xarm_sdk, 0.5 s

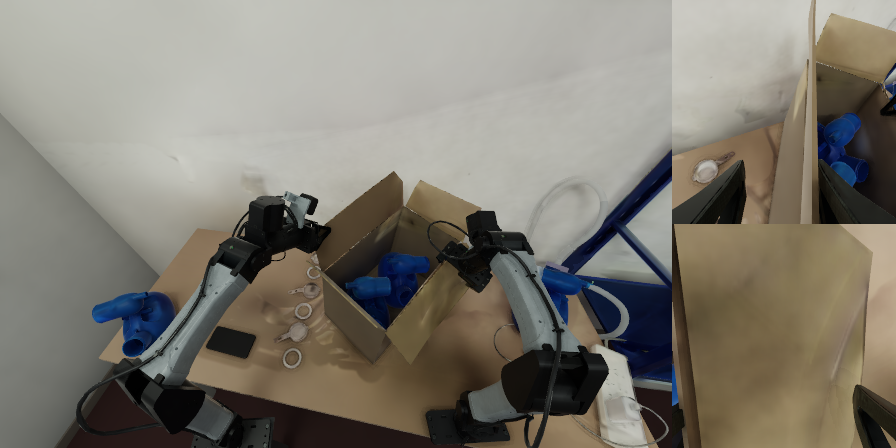R 339 -338 232, 36 0 -93, -70 -66 -27, 92. L 393 50 389, 64 -64 -44, -63 -76 19, 46. Camera -69 9 880, 69 0 -72, -4 -100 -3
right.set_servo_cartesian([338.9, -338.3, 231.9, -164.0, -13.5, -50.2])
right.set_gripper_position(798)
left.set_servo_cartesian([393.5, 50.0, 389.1, 156.5, -61.6, -18.7])
left.set_gripper_position(394)

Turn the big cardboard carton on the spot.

right.set_servo_cartesian([257.6, -323.8, 231.5, -167.1, -4.9, -71.4])
right.set_gripper_position(788)
left.set_servo_cartesian([466.0, 44.1, 392.2, 165.8, -63.8, -30.4])
